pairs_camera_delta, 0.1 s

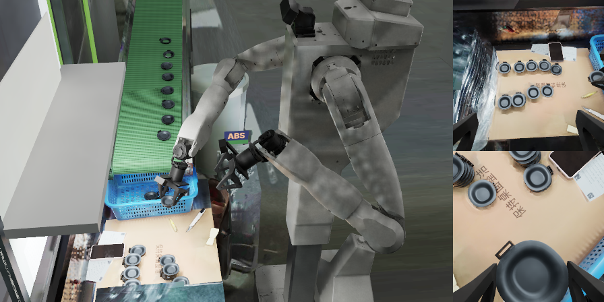R -234 196 1909, -32 93 18, -80 -37 47, 63. L -24 88 1543, -79 54 29, -7 -56 83, 89. Base. Head -6 61. Camera 1418, 0 -83 -56

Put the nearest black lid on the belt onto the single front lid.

R: position x=+6 y=+30 z=-5 rotation rx=-1.2 ry=-0.5 rz=-1.1 grip=-6 | L: position x=+0 y=+0 z=+0 | base forward=+0 left=+0 turn_left=+0.0
